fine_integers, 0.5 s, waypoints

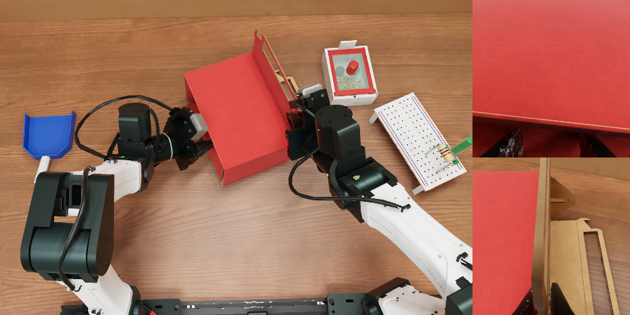R 373 -87 175, 77 33 -55, 36 -93 -6, 2. L 374 83 88, 38 -84 -39, -91 -41 0, 39. Camera 29 36 910, 33 -1 -94, -3 -100 0
37267,-8732,17464,-25491,-4290,-13552,249,37450,8327,8818,18631,-11986,12301,3936

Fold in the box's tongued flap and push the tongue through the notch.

36764,-7890,17064,-25289,-4761,-13197,0,37382,7907,8607,18319,-11964,12231,3983
